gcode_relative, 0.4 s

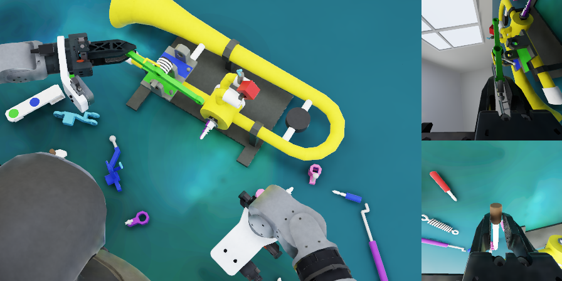R 197 -166 68, 0 13 -99, 36 92 12, 18. L 365 123 178, 57 -81 -13, 1 17 -98, 15. Camera 6 -175 949, 33 14 -93, 40 -92 0

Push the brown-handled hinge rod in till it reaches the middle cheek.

T1 G91 G1 X3.2 Y50.5 Z13.8 A9.9 B-3.5 C1.4 S0.0
T2 G91 G1 X0.0 Y0.0 Z0.0 A0.0 B0.0 C0.0 S0.0
